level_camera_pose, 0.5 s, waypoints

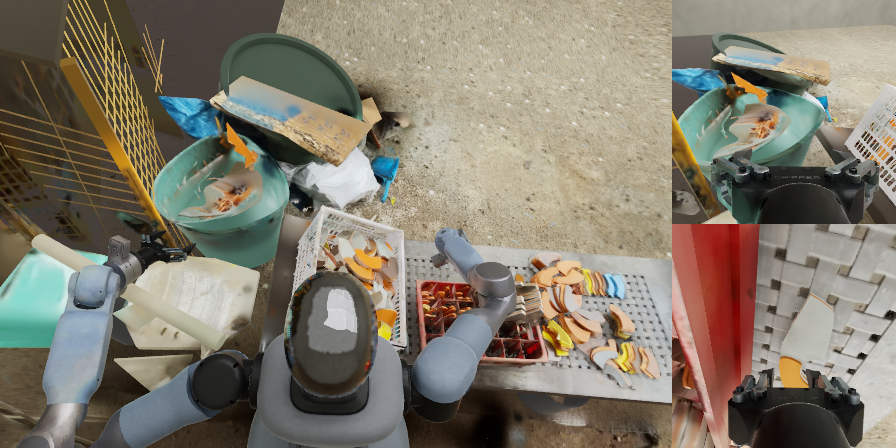R 572 1420 638, 55 83 -10, -10 18 98, 43. L -436 1015 587, 34 56 76, 92 0 -40, 103. Camera 1447, 2 85 53, 100 -2 0
R643855410555583490490518598043 L391754397534556576592500460103

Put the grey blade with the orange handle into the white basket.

R645858410555583490490518598043
